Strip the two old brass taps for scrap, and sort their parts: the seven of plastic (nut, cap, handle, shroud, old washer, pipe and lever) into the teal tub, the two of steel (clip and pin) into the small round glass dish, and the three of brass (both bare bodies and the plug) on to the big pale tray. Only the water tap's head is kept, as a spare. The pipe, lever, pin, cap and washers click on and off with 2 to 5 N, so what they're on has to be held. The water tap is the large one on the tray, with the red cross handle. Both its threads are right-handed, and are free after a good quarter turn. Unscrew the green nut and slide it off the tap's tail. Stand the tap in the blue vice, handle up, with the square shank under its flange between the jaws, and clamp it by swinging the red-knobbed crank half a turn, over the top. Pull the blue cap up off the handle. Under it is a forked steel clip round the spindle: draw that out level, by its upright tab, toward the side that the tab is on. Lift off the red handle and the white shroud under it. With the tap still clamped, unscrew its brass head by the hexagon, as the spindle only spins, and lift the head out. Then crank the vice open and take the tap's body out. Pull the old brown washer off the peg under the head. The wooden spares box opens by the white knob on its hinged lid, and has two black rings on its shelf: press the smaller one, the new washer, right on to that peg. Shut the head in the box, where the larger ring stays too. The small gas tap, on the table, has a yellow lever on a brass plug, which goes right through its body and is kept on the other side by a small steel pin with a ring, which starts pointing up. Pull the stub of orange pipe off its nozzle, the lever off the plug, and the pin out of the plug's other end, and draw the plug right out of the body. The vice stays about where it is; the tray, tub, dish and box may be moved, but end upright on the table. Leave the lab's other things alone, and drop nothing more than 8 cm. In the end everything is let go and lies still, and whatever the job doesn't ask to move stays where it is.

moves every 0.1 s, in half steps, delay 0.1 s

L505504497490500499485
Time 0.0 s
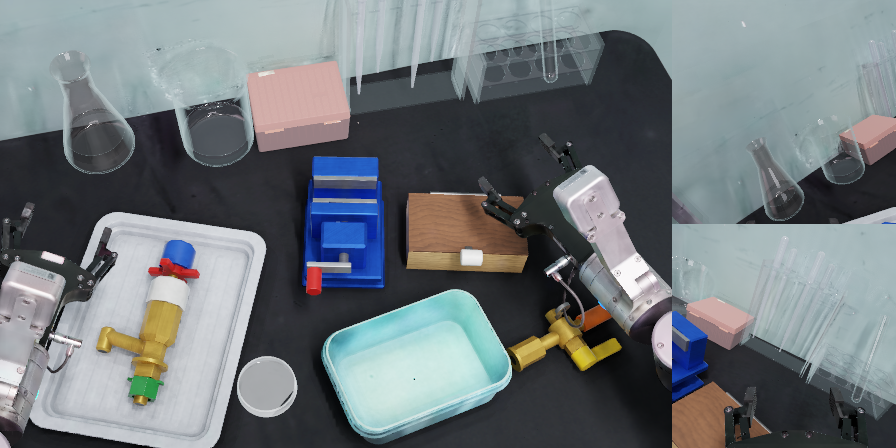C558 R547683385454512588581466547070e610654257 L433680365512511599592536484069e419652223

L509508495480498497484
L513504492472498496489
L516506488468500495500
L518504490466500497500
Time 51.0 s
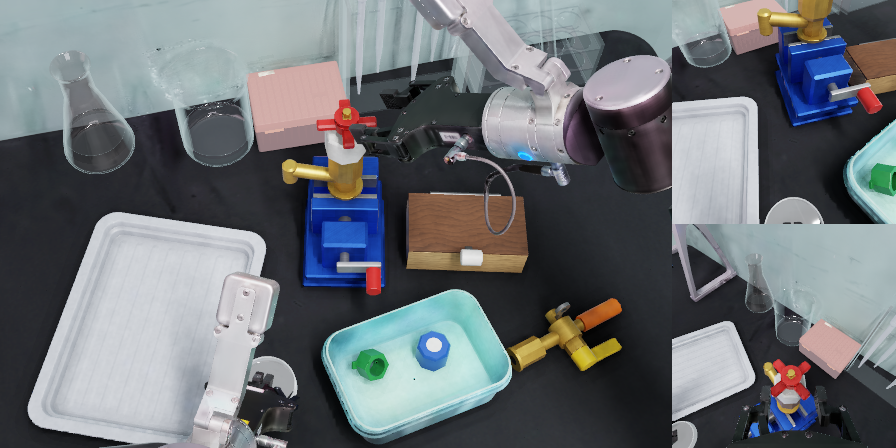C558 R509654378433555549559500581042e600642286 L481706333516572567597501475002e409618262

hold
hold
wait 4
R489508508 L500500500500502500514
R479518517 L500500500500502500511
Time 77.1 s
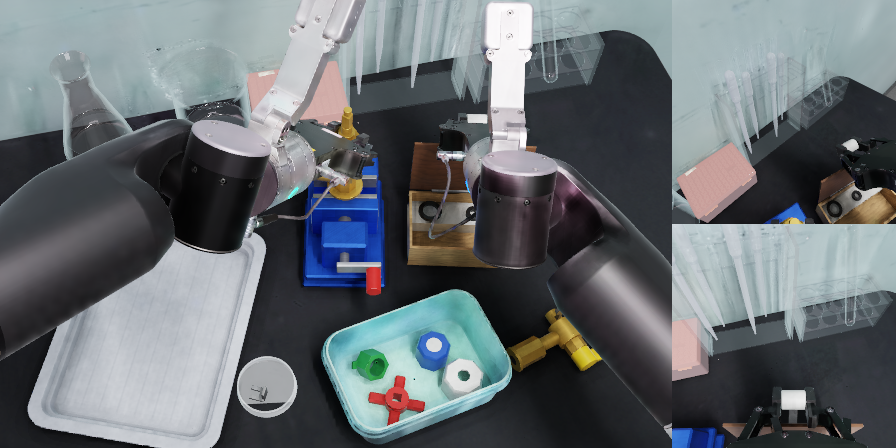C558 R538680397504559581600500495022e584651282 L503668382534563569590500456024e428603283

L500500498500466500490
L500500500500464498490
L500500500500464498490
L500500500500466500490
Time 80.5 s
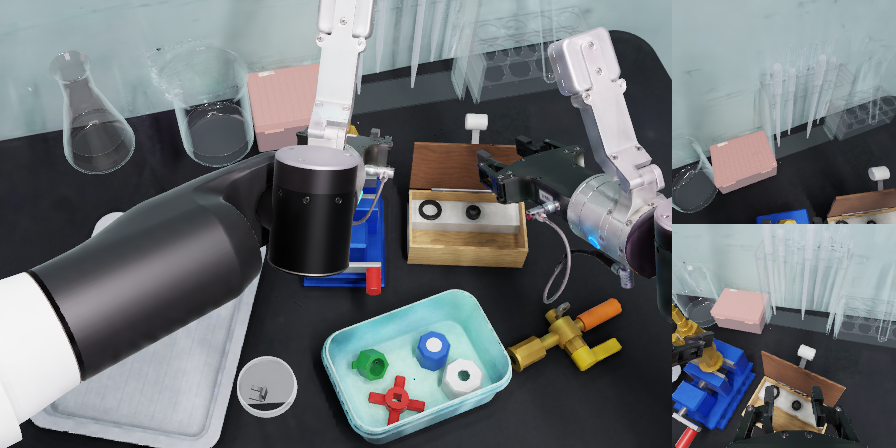C558 R541665374459553574588503547036e621640267 L504668382518564575598498478040e433610284

R528482458504468499500 L494498501502532502500
R520490473503480496500 L492500501502518502500
R517492478502484498500 L492498503500514500500
R508488475502480500500 L498498502500518500500
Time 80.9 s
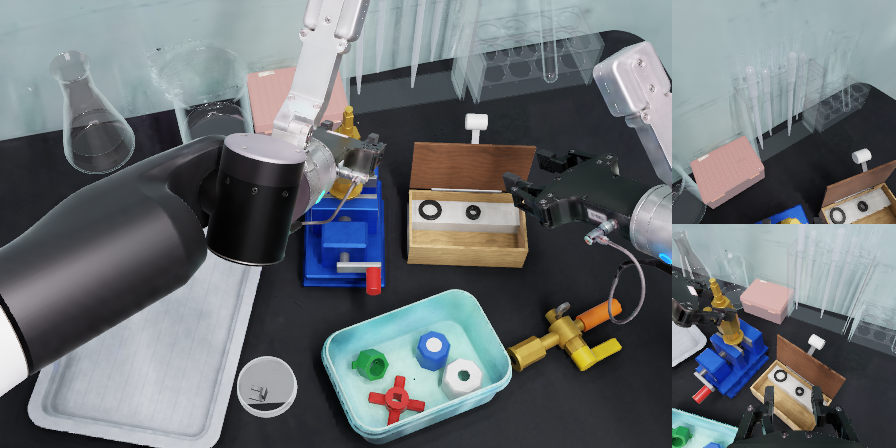C558 R544662367446551567578502562036e632630262 L504668382531564571592498461040e429607282

R515490478502484498500 L493498505500516502500
R513492484502486498500 L493500503500512502500
R508496489502492500500 L493500503502508500500
R509496491502494500500 L493500503502510500500
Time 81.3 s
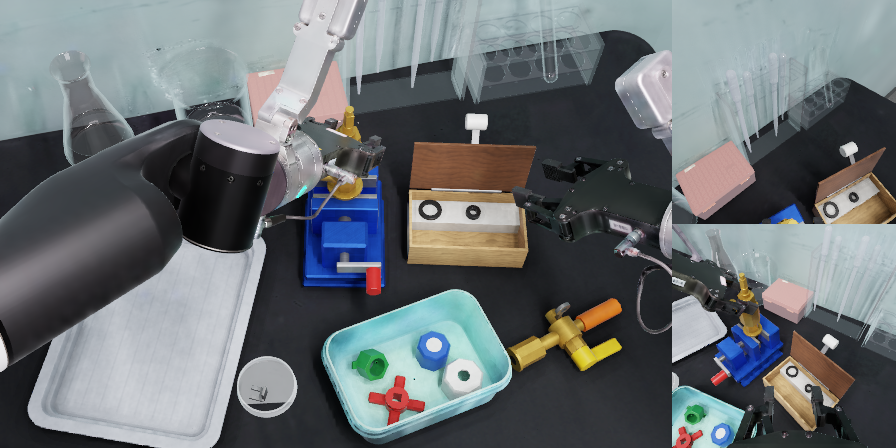C558 R546660363440550562572500570036e635624260 L504668382538564567588499452040e427605282

R506496487500492500500 L495500503500512500500
R508494489500490500500 L493498505500514502500
R508494489502490500500 L493498503500514502500
R509496493502494498500 L493498503502510502500
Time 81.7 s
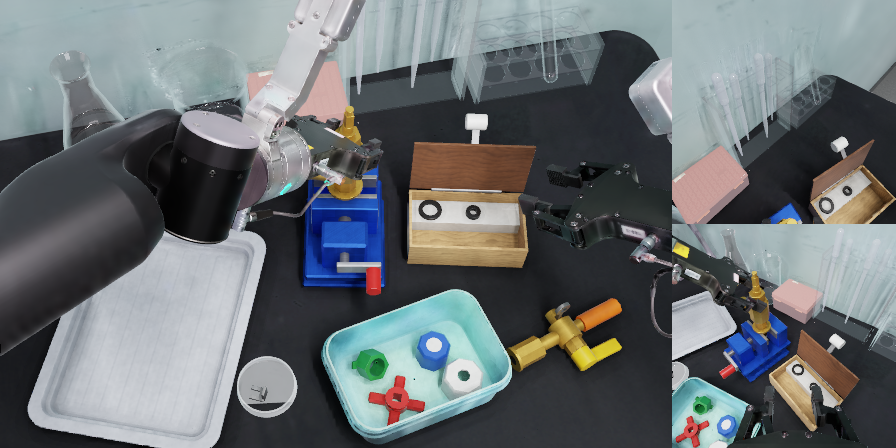C558 R547659361435550558566501575036e637621259 L504668382545564562582498442040e427603282

R505500497 L493500503502512502500
L495500503500516500500
L493498505500508500470
L495498505502502500470
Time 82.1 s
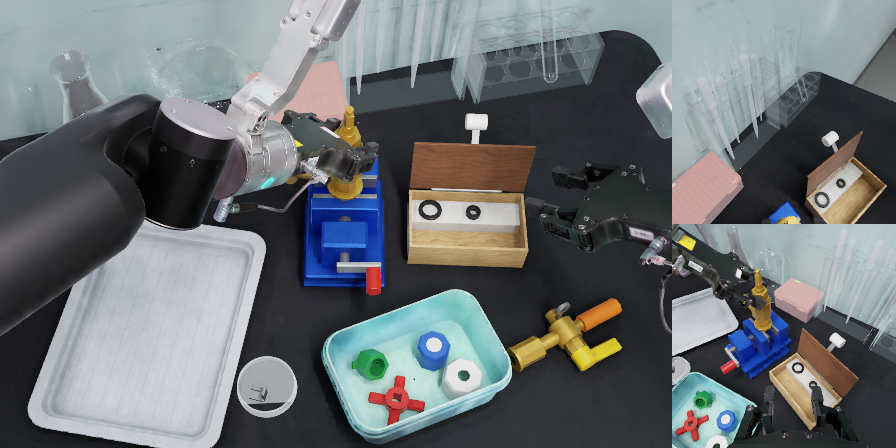C558 R548660360435550557566500575036e638620259 L503668382550564558577499436031e427602282

L502498502502500500479
L504498501500500500483
L504498501500500500483
L502498500500500500483
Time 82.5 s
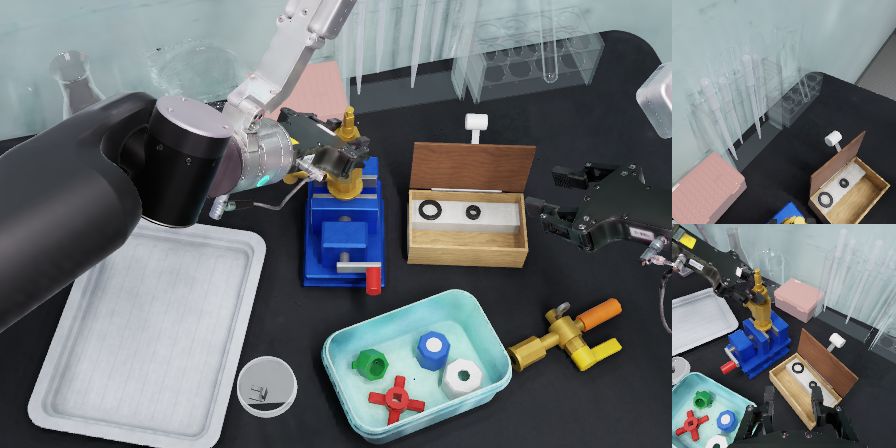C558 R548659360435550557566500575036e638620259 L503668382550564559577499436028e427602282

L502498500500492500490
L502498500500482500490
L502498500500472500490
L502498500500466498485
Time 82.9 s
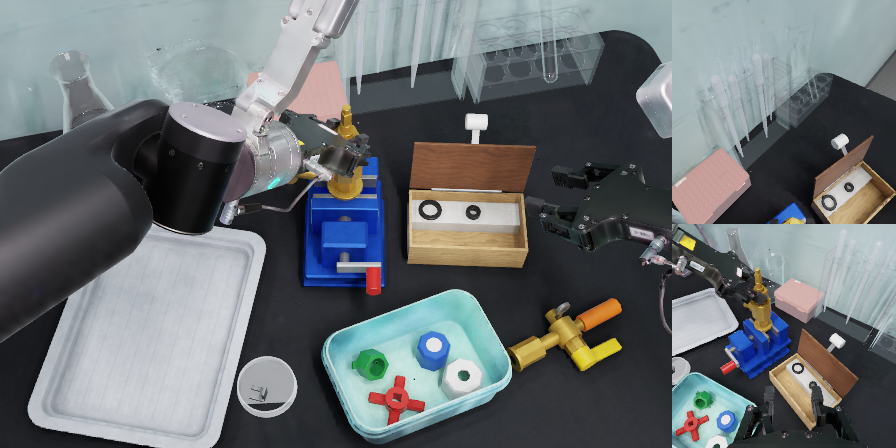C558 R548659360435550557566500575036e638620259 L503668382542564565584500446024e427604282

L502500500500470498487e506532499
L502500498500478498487e508530499
L502500498500488498487
hold
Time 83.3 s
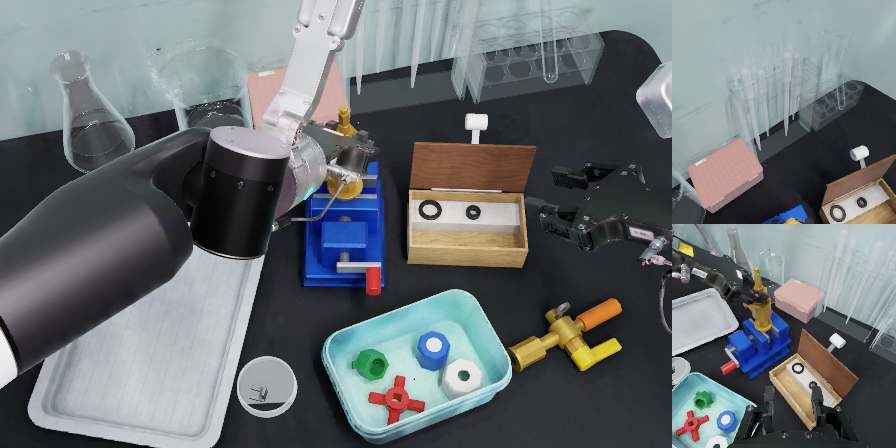C558 R548659360435550557566500575036e638620259 L503668382531564571592499461024e428608282

hold
hold
L502492500
L502484500
L502478500
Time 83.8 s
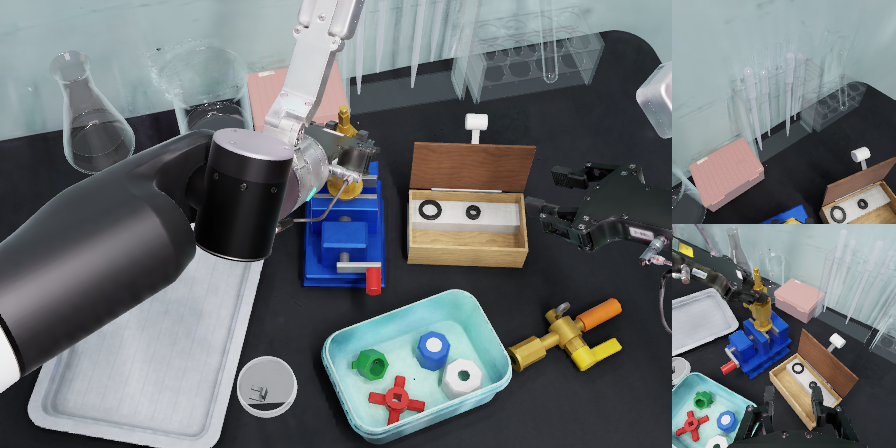C558 R548659360435550557566500575036e638620259 L503667382531564571592499461024e428608282

L500476500
L500476502
L497476504
L497474504
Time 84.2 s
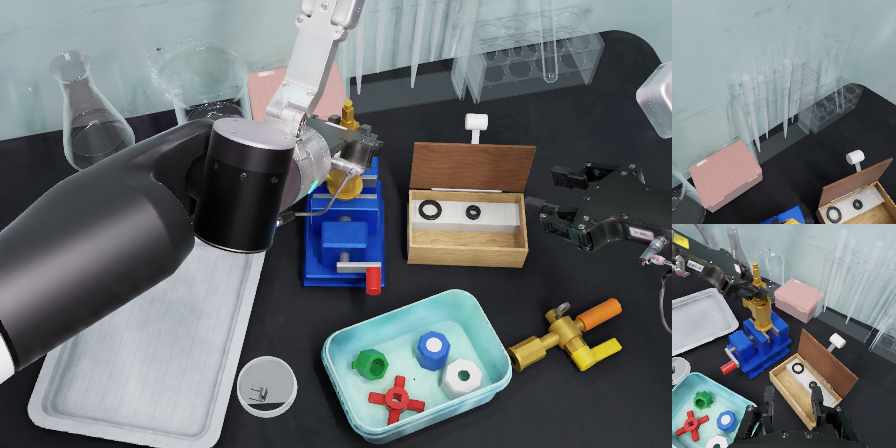C558 R548659360435550557566500575036e638620259 L504664382531564570592499461024e427606282

L495476503
L493478503
L493478503
L493476503
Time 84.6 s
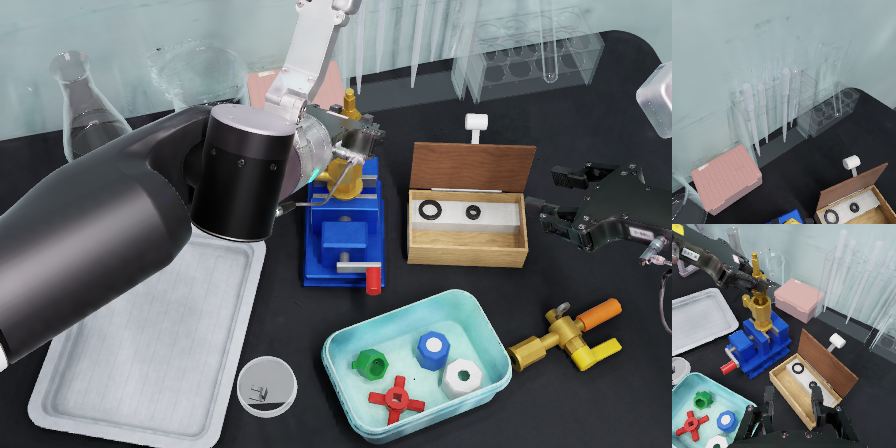C558 R548659360435550557566500575036e638620259 L503660382531564570592498461024e427605282

L495478503
L495484503
L495492503
L493496503
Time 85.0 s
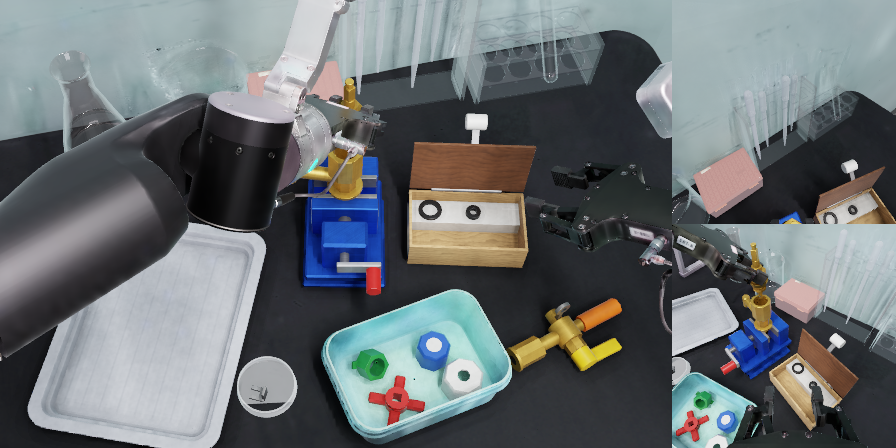C558 R548659360435550557566500575036e638620259 L504657382531564571592499461024e427604282

L493496503
L493496503
L495496503
L496498501
hold
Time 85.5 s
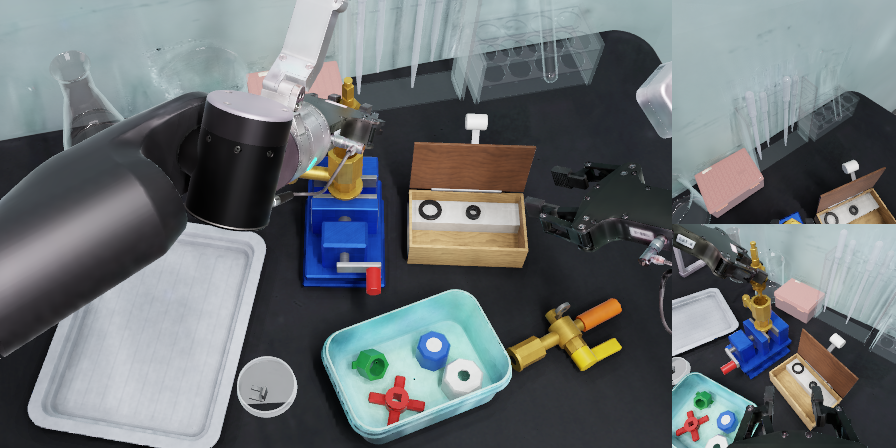C558 R548659360435550557566500575036e638620259 L503657382531563571592499461024e427604282

hold
hold
hold
R499512508496508499493 L491498476
R496524514492516497493 L481496453
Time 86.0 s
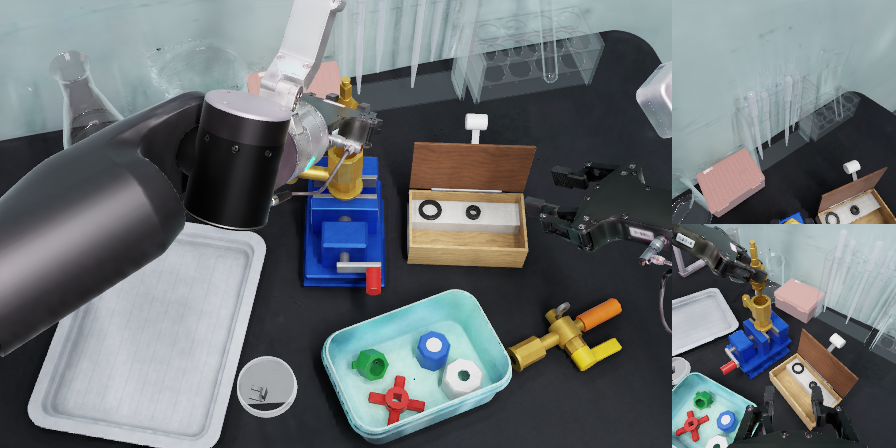C558 R548660361437551558568500573034e637622260 L502657381531563571592499461024e424603280

R485536518488524496495 L474496442
R481544521486528496500 L475498440
R476546523486530498500 L485500461
R478546525486532498500 L496502485
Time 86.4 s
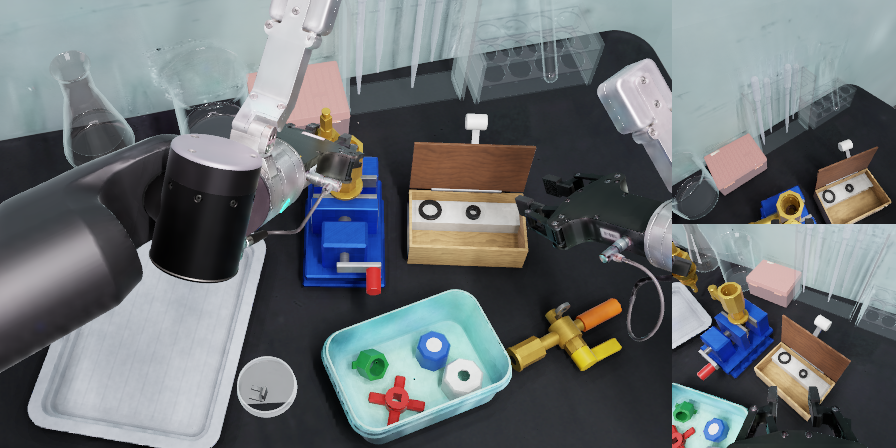C558 R547668365450558564580502560029e631630262 L498656371531563571592499461024e418603276

R476548525484530498500
R476550525484530496500
R478550527486532496500
R474550524486532498500
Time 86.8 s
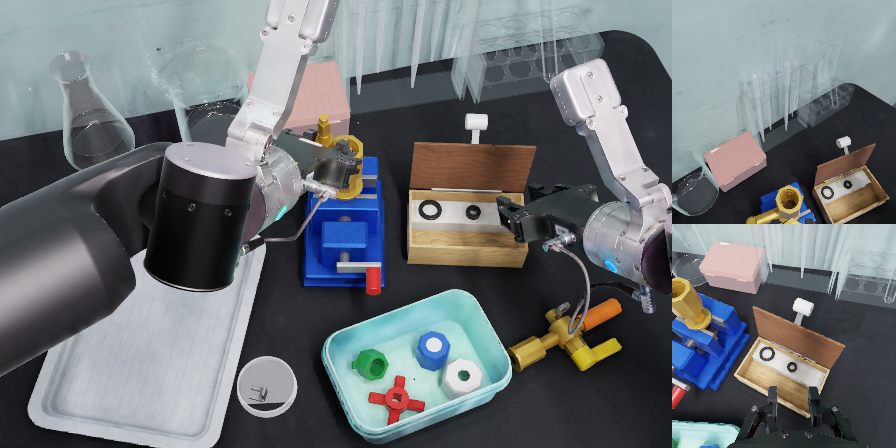C558 R545678371469567568592503539029e618643267 L498656370531563571592499461024e417603275

R474550524484532498500
R474546523486528498500
R480528515490516499500
R484526512492514499500e462504523
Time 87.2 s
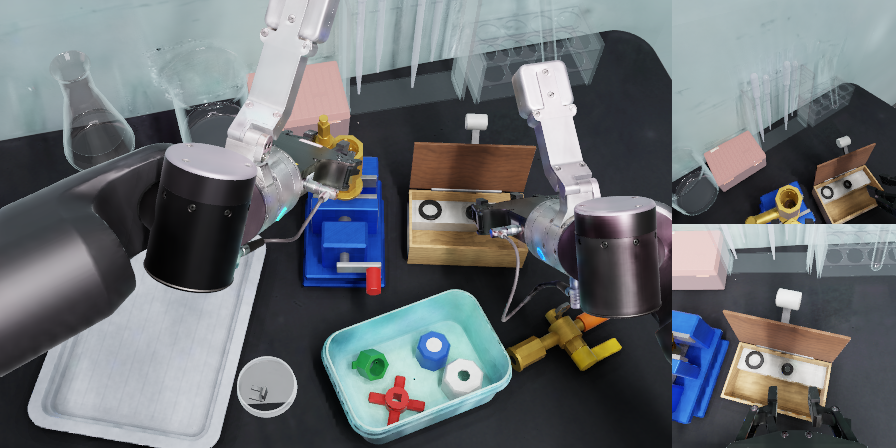C558 R542689376486574565598503517029e601652273 L498656370531563571592499461024e417603275

R492524515492516497500e464502523
R490524513492514497500
R490518513494512499500
R491514507496508499500
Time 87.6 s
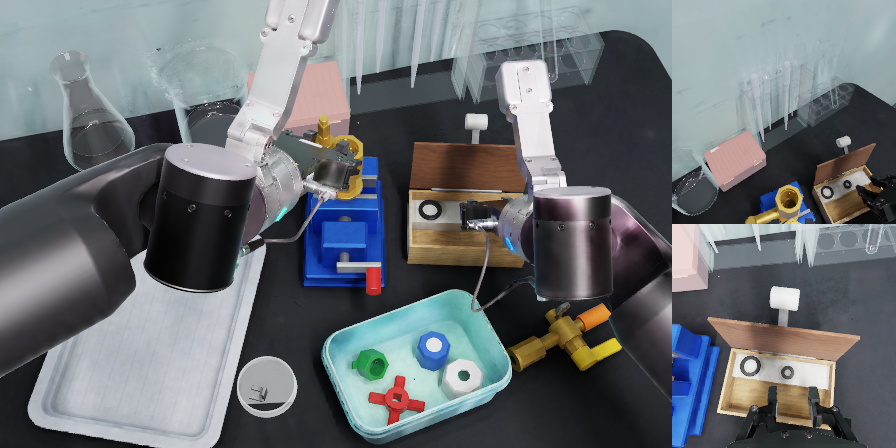C558 R541693378495578563600501506029e594653276 L498656370531563571592499461024e417603275

R493512505498508500500
R495512507496508499500
R495514507496508499500
R493512507496508499500
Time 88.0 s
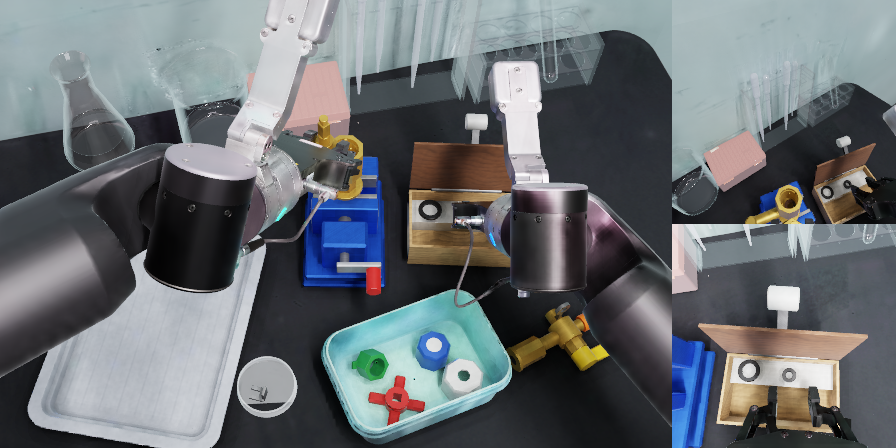C558 R540696379499579561600501501029e589654277 L498656370531563571592499461024e417603275

R495510505496506497500
R495504503
hold
hold
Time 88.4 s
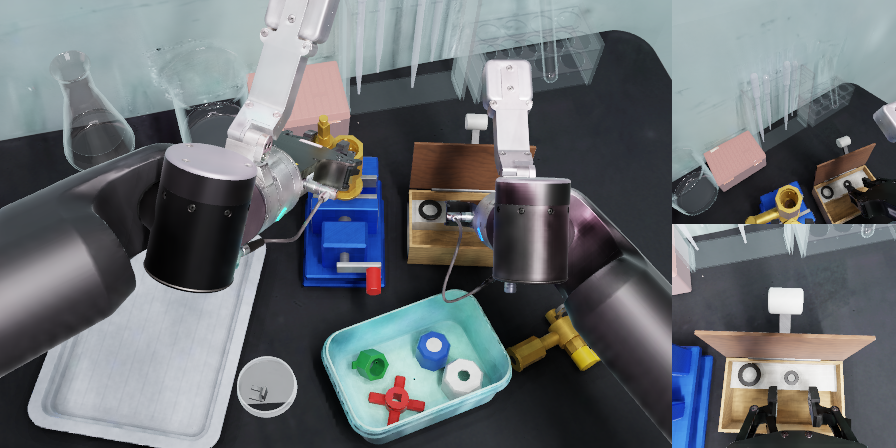C558 R539697380501580560600500498029e587654279 L498656370531563571592499461024e416604274

hold
R500518514 L500498500499500492490
R500536528 L498498498501500482490
R502542531 L495498495500498472490
R502536529 L493498493501498468490
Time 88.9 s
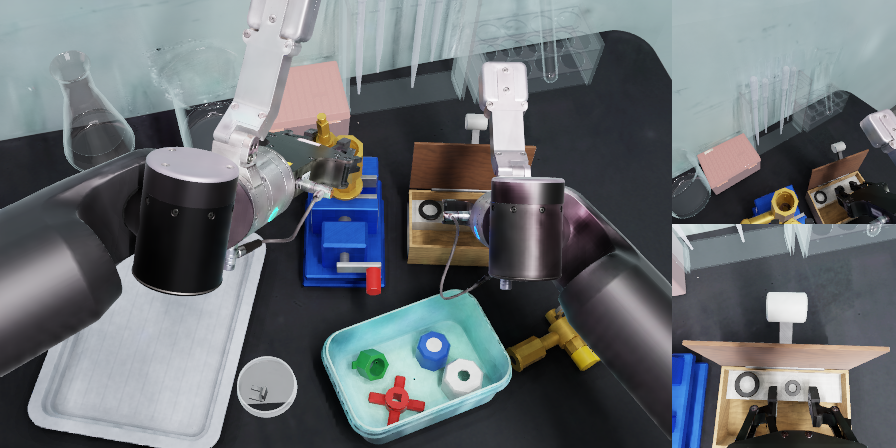C558 R539702384501580560600500498029e586653280 L498655370538559571591488461024e414605272

R502520516500500500478 L493498495501498464490
R501506504500500500478 L493500493501498464490
R498500500500500500486 L491500493499498464490
R498500500500500500492 L493500493499498464490
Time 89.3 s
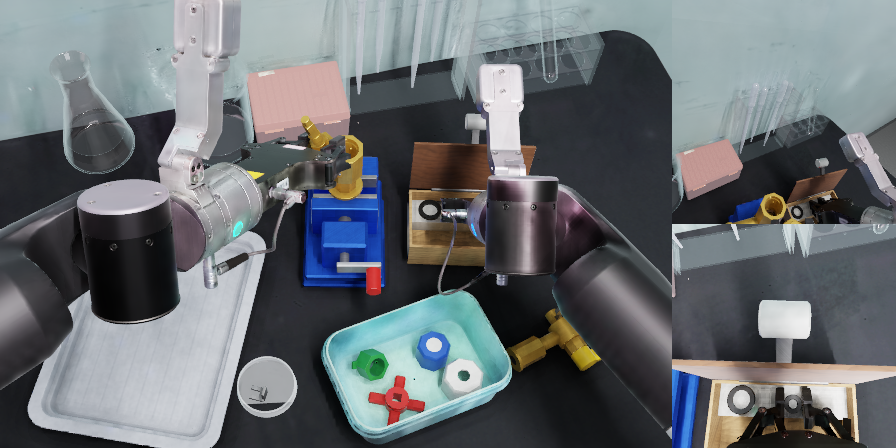C558 R540705386501580560600500498016e585652282 L497654369550548572586467461024e409610266

R500500500500500500492 L491500495501498464490
R500500500500500500492 L491502495499498464490
L491502495499496464490
L490500497501496464490e496540473
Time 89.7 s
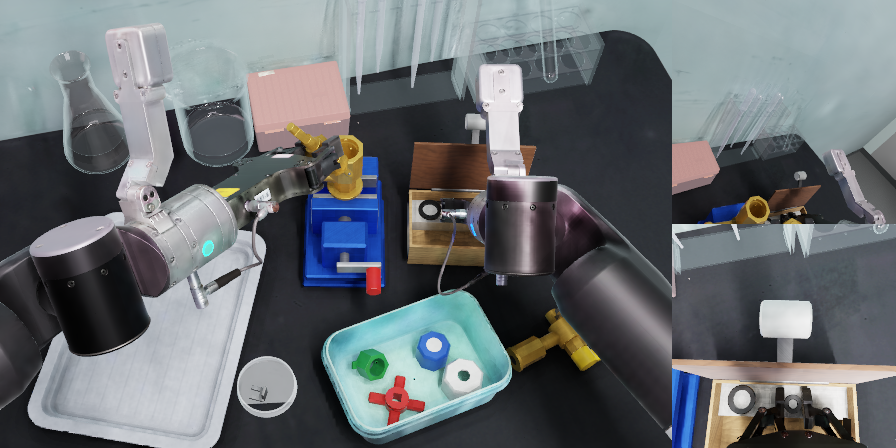C558 R540705386501580560600500498016e585652282 L496652368561530573573443462024e407616260

R501478496 L491502495501498464490e500542474
R499456492 L491502495500498462490
R499446492 L491502495499498465490
R499456492 L492504497500498472490
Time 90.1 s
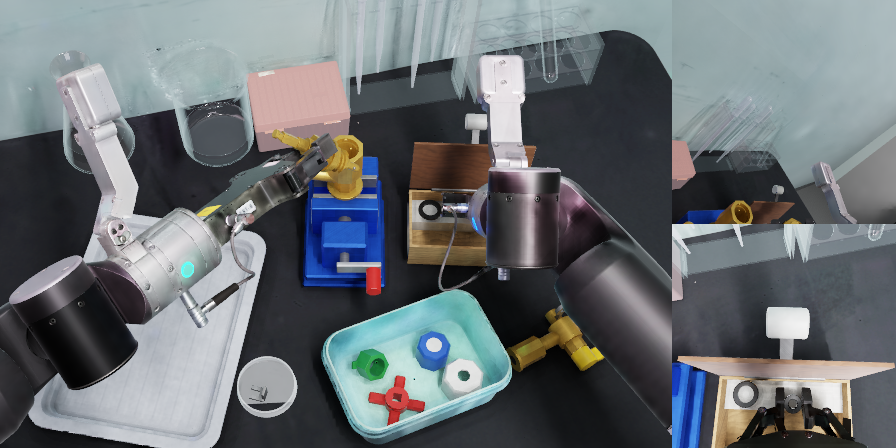C558 R539698385501580560600500498016e585652282 L495651366566512574556426462024e407623256

R501466492 L496502497499498478490
R501480496 L500502498500500488490
R500492500 L498498498501500480490
R502500500 L496494497503498468490
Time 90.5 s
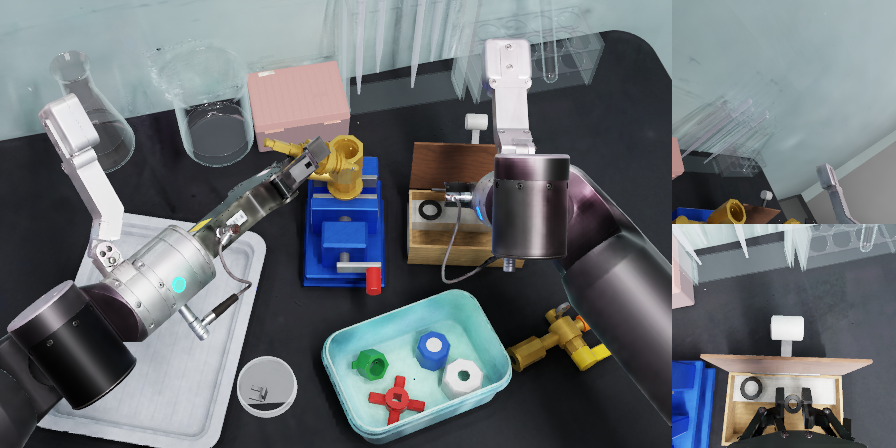C558 R539694384501580560600500498016e585652281 L494651366567504574547420462024e408626254

L497502493499498464490
L497502493499500464490
L497500495502498462490
L497500495502498462490
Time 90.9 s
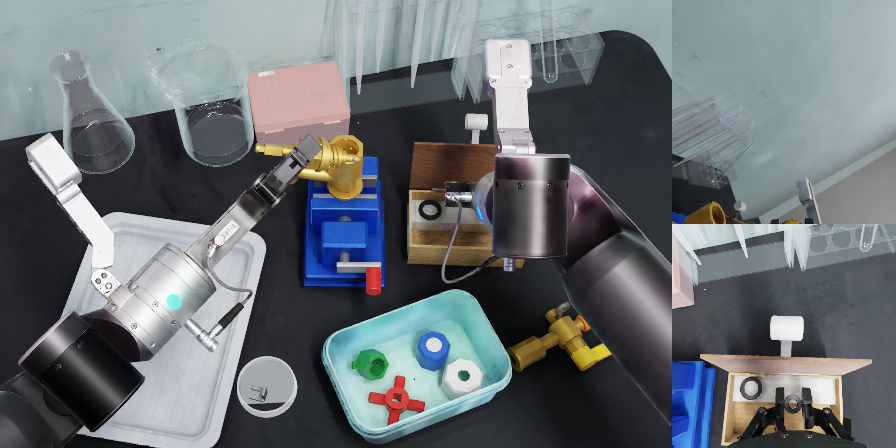C558 R539694384501580560600500498016e585652281 L493649365564483575522411461024e411633252

L499502492499500464490
L497500493499498464490
L497498493502498462490e539550485
L499500494502500462490e545552482
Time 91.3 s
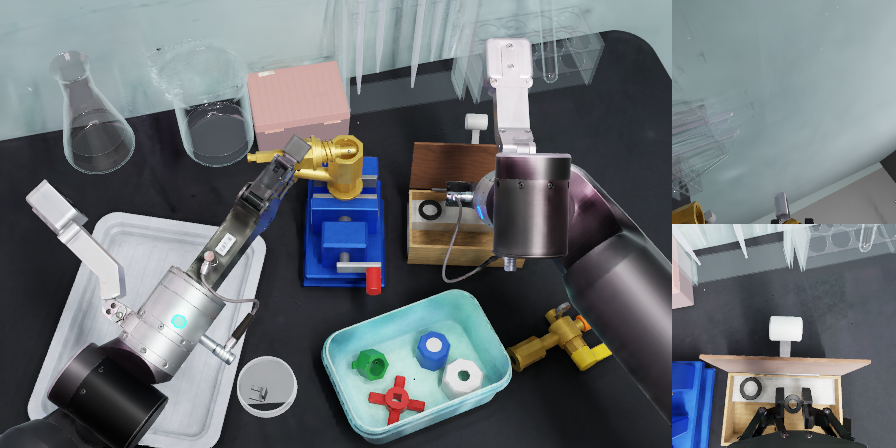C558 R539694384501580560600500498016e585652281 L492648363556466575498408460024e417641251

L495502493500498462490
L495500495500498462490
L499498494500500470490
L501500496502500476490e541534486
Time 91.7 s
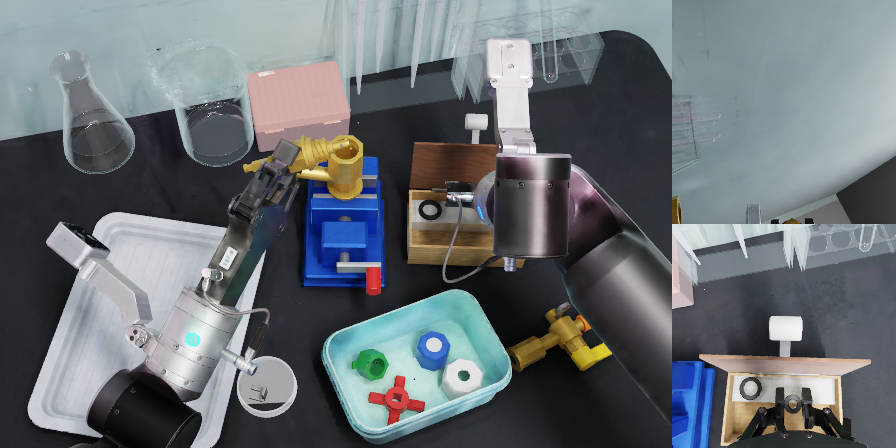C558 R540694384501580560600500498016e585652281 L490648362545453576475412460024e424648248

L500500498502500486490e528526486
L500504500499498494490
hold
L502498498
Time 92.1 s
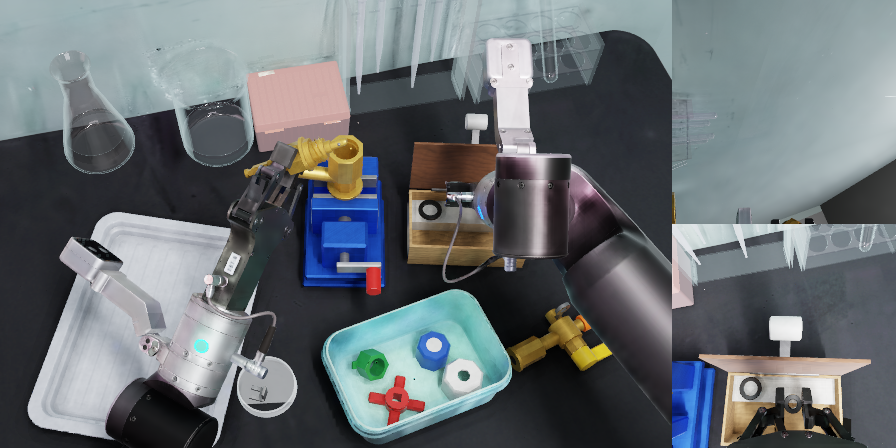C558 R540694384501580560600500498016e585652281 L490648362542450576471413459024e428651247

L502498498
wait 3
R491488495501500508490 L485486508500506500490
R483474489500500516490 L467472517500510500490
R474458486498500526490 L452464527502510500490
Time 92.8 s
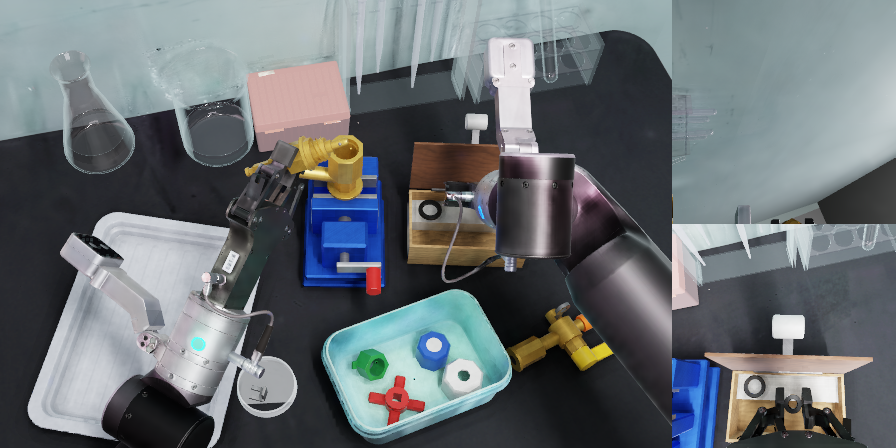C558 R537692383496580560600506498016e586653280 L488646363545450574468414461024e427650248

R470450483497500534490 L452466527502510502490e489488506
R468446481499500536490 L469480518e500502498
R468446481499500534490 L481492507
R466446481499500536490 L500506500
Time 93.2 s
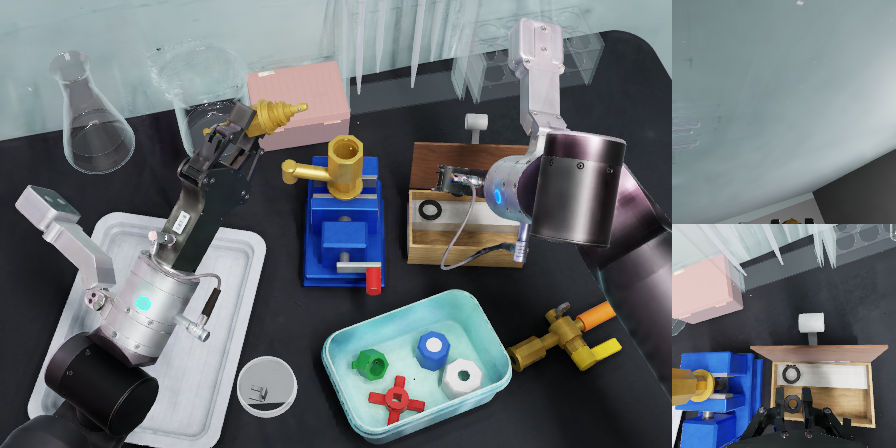C558 R531681379476578558595530498016e587654277 L482641367548450572467414461024e425649249

R466446481499500536490
R465446479497500536490e512504488
R465446479497498536490e514504490 Le511510494
R470446483499500534490 Le511512492
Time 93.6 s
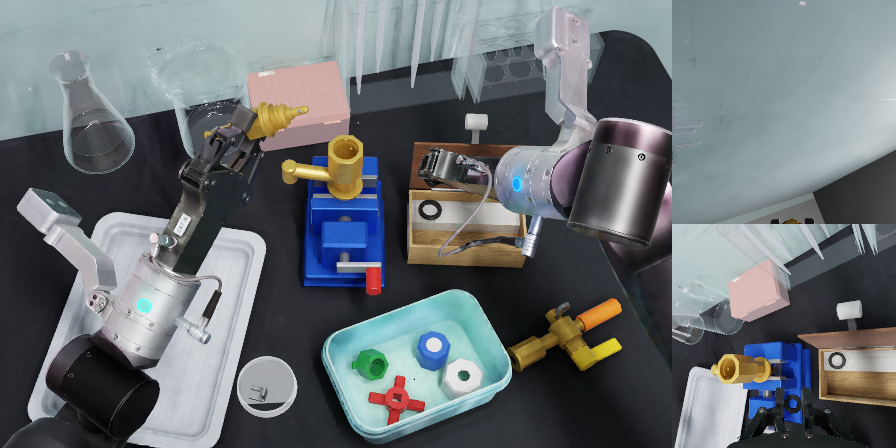C558 R523670375456570556584554498016e587656274 L482641366549450571468414461024e425649248

R468446483499500536490
R465446479499500536490
R467446479497500536490
R463446478497498536490
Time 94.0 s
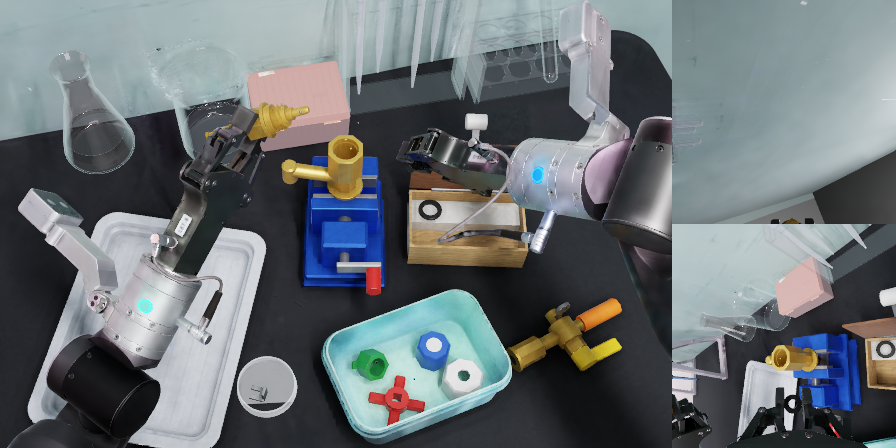C558 R517659371439557555567574498016e587658271 L482641367548450572467414462024e426650248

R466450483497500534490e494508485
R479468489499500522490e499506490
R485476490500500516490
R483474489499500518490 Le509508493
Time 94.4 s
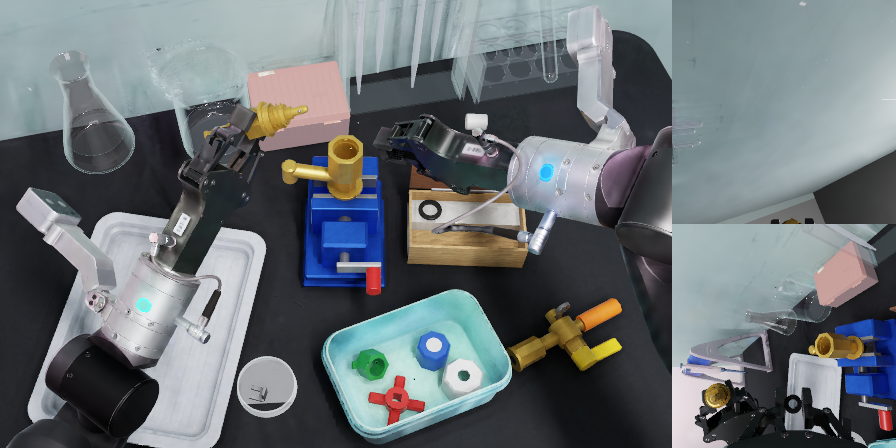C558 R512651368429546554553585497016e585660269 L482641367548450572467414462024e427650247

R481474489497500518490 Le509510493
R485480492498500514490
R491486495501500510490
R491488495499500508490
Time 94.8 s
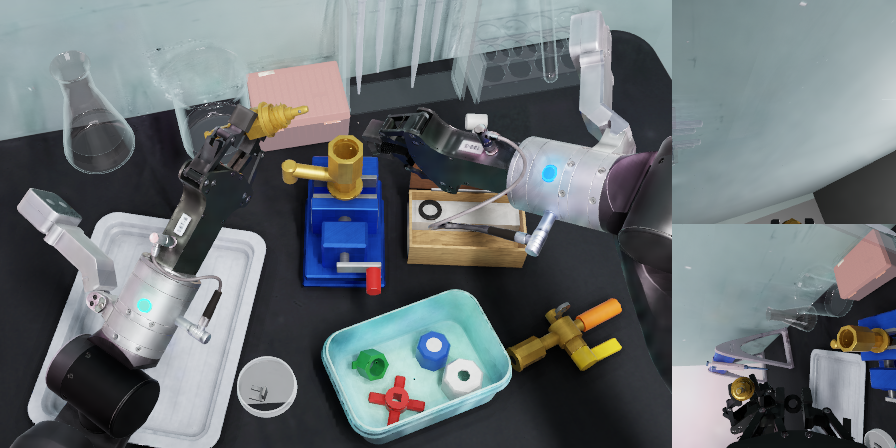C558 R509647366425538554543590497016e584661267 L482641367548450572467414462024e427651247

R493488495499500508490
R491486495499500508490
R491488495499500508490
R491488495499500508490
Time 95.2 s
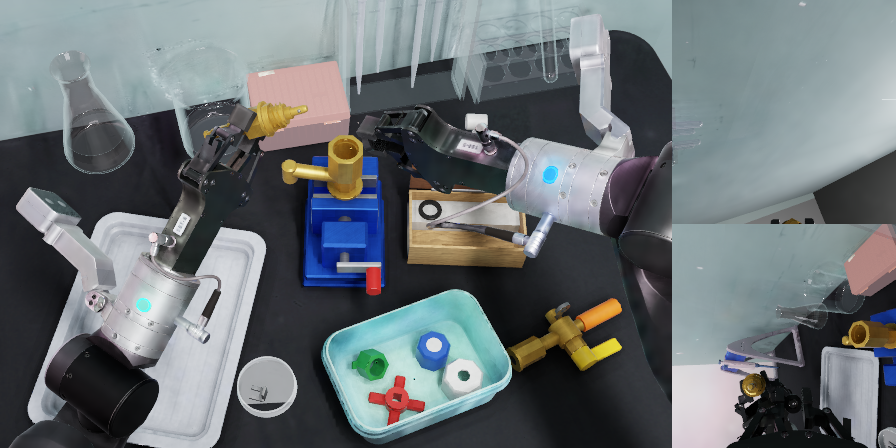C558 R507645365423535553539592496016e583661266 L482641367548450572467414462024e427651247

R494490497499500506490
R496496499
hold
hold
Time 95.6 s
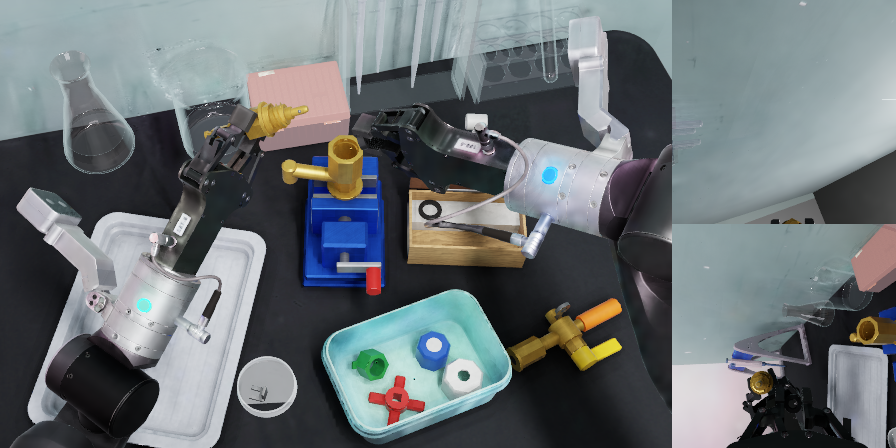C558 R507643365422533553536593495016e582662266 L482641367548450572467414462024e428651247

hold
R494496501
R489494504500502500490
R487494504
R486494502500502500490
R486494502
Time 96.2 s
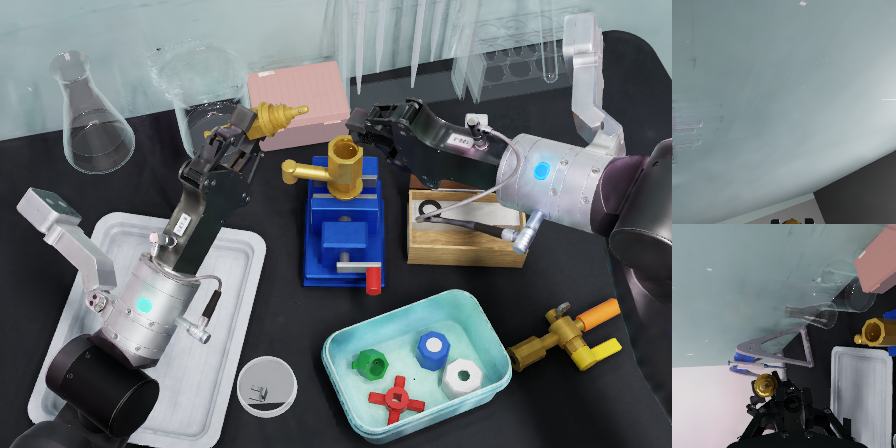C558 R505642366423533554536593495016e581661266 L482641367548450572467414462024e428651247

R486494502
R487492504500502500490e507496507
R487494504e507496507
R488494502502502500490
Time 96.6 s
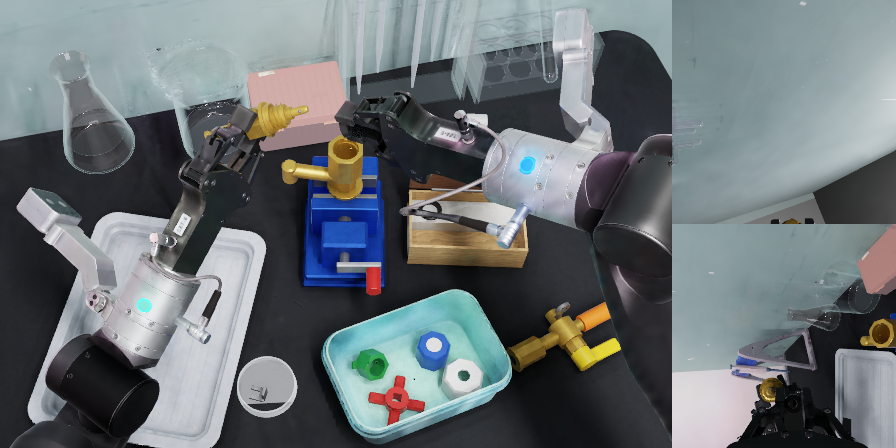C558 R503641367423533555536593494016e580661268 L482641367548450572467414462024e428651247

R488494502
R486494502500502500490
R486492502
R486492502500502500490e504494511
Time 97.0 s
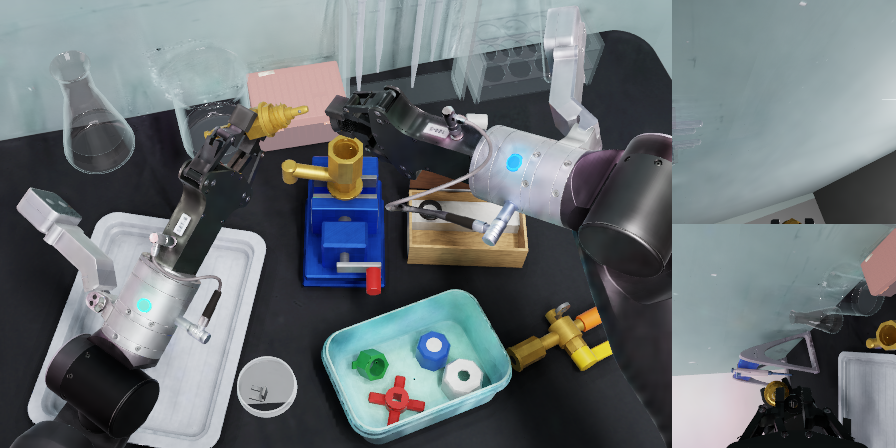C558 R501640367424532557535593494016e579661268 L482641367548450572467414462024e428651247

R485494504e508494511
R488496502
R488494502500502500490
R487494504
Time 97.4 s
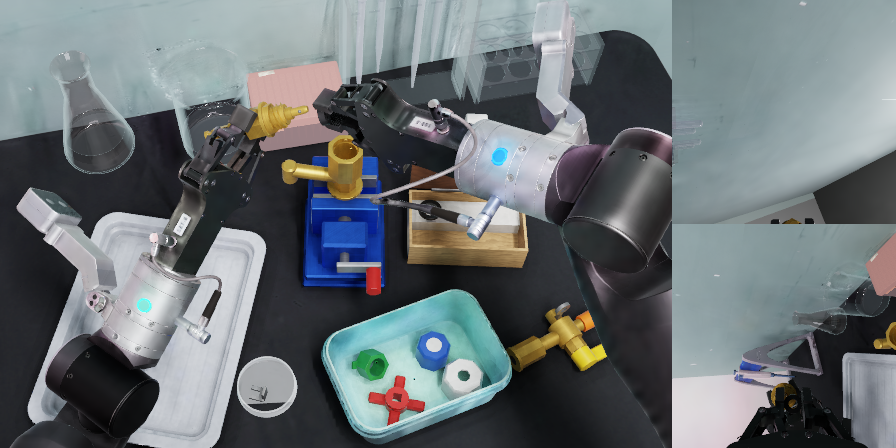C558 R499639368426532558535593493016e579660270 L482641367548450572467414462024e428651247

R486494502500502500490
R486496502
R484500500e509494509
R486502500e513494510
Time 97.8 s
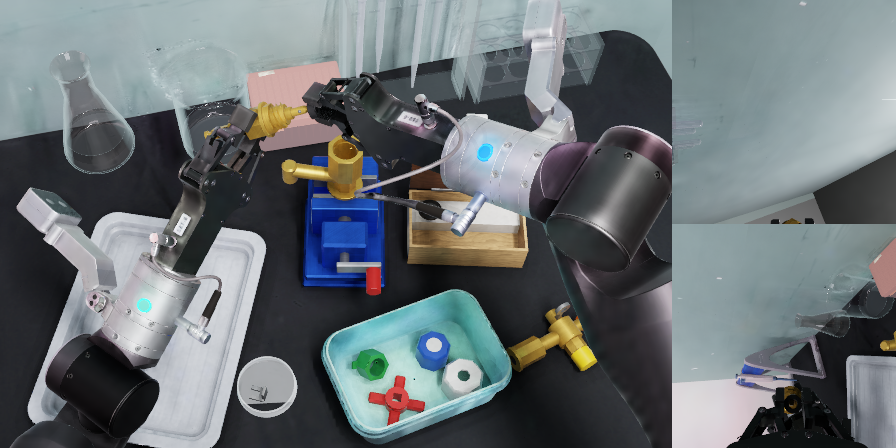C558 R496638369426532559534594492016e577659271 L482641367548450572467414462024e428651247

R490506501
R486506500
R488504498
R486504498
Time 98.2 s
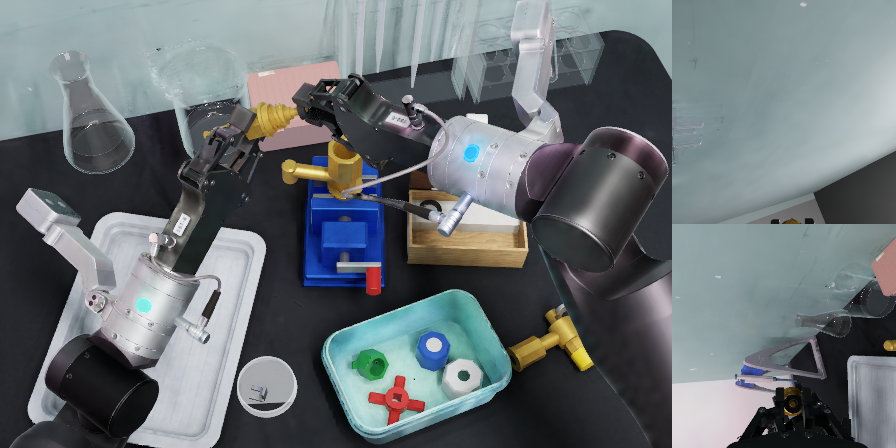C558 R494639369426532559535593493016e578659272 L482642367548450572467414462024e428651247

R484506498
R486506498e509496507
R492502499e511496508
R494502497
